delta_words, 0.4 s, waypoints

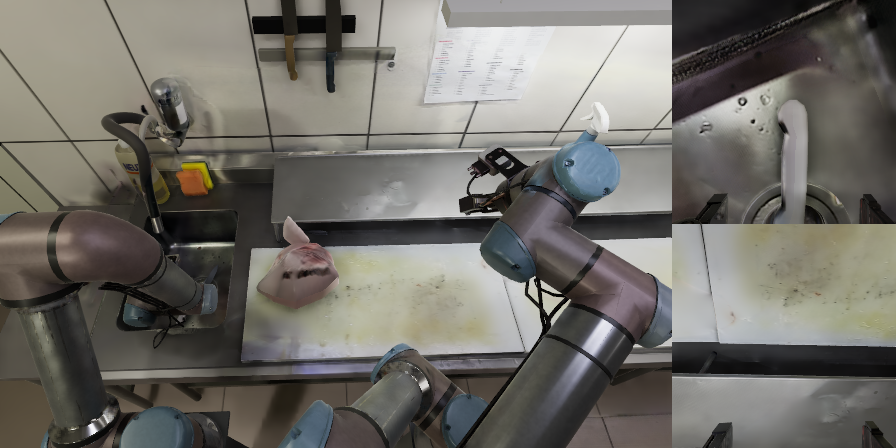R 313 630 477, -1 88 48, -100 1 -4, 88. L -482 1178 517, 3 100 8, -93 0 38, 88. Camera 1242, 0 82 57, 100 0 0

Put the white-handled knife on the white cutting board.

L down 4 away 1 cw 1
